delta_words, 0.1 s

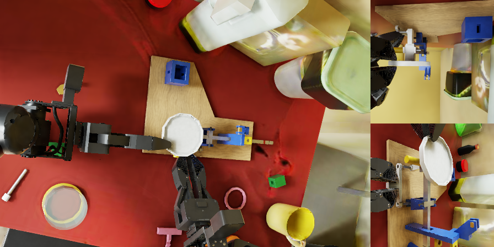R 332 843 -61, 3 54 84, 100 6 -7, 9. L 258 771 -32, 100 0 -10, 0 -100 0, 9. Camera 868, 37 93 1, 93 -37 0

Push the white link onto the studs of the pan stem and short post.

R up 1 near 1 tipaway 0 close 9 L right 0 tipaway 0 close 9
